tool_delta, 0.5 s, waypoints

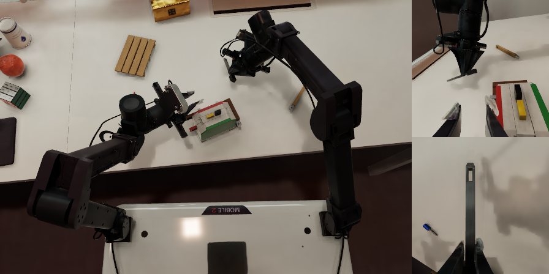R 81 829 506, -51 85 8, 85 52 -8, 10. L -41 761 376, 82 20 53, 49 22 -84, 27. Camera 902, 0 95 33, 100 1 0

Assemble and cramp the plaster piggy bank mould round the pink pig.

R454462494515474537490 L519507503506521505502
